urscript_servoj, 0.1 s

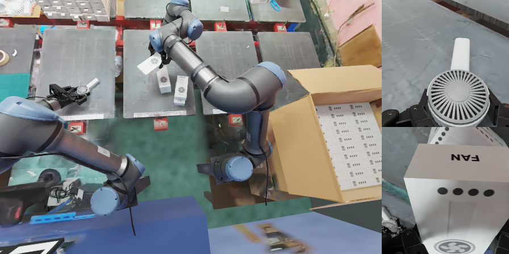R joints -67 -126 -67 -85 124 75, 635 -14 197, -33 47 -82, -82 -57 1, 68. L joints -45 -128 -114 -28 33 89, 637 439 14, 59 -59 -55, -71 -70 0, 62. Camera 79 3 986, 21 -15 -97, -22 -97 11
servoj([-1.1627, -2.1987, -1.1681, -1.4887, 2.1661, 1.3114]) # right
rq_move(58) # right
servoj([-0.7855, -2.2323, -1.9880, -0.4929, 0.5752, 1.5607]) # left
rq_move(73) # left

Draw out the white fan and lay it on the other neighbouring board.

rq_move(174) # right
servoj([-0.7855, -2.2314, -1.9878, -0.4960, 0.5762, 1.5607]) # left
rq_move(192) # left
